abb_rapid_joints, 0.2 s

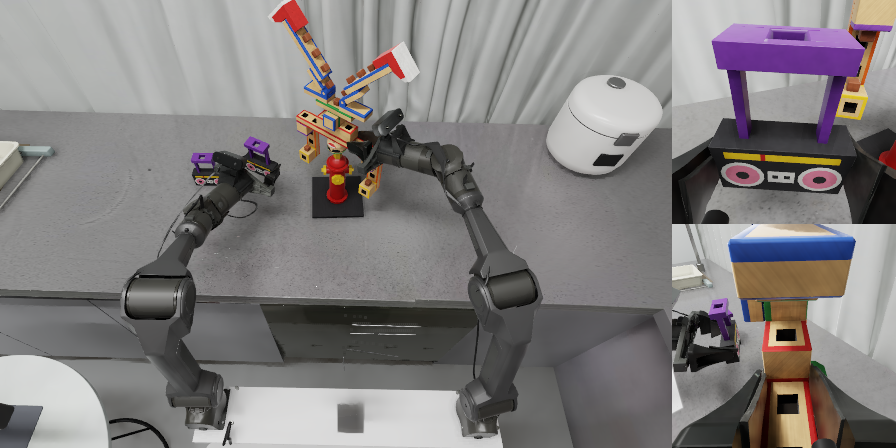R joints 14 108 -106 63 44 -67, 489 -21 250, 56 78 -29, 81 -58 -1, 31. L joints 1 99 -66 65 -27 -54, 513 217 132, 89 -38 -27, -40 -91 -4, 87. Camera -145 11 870, 55 1 -83, 3 -100 0
T_ROB_R: MoveAbsJ [14.3,107.9,-106.4,63.4,43.5,-67.2], vmax, fine, tool0;
T_ROB_R: g_MoveTo 31.1;
T_ROB_L: MoveAbsJ [1.5,98.5,-66.1,65.0,-27.1,-54.0], vmax, fine, tool0;
T_ROB_L: g_MoveTo 86.7;

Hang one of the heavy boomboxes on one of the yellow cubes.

T_ROB_R: MoveAbsJ [14.4,108.5,-107.7,61.2,44.6,-64.9], vmax, fine, tool0;
T_ROB_R: g_MoveTo 0.0;
T_ROB_L: MoveAbsJ [-3.2,100.8,-66.8,72.8,-27.9,-62.9], vmax, fine, tool0;
T_ROB_L: g_MoveTo 45.6;
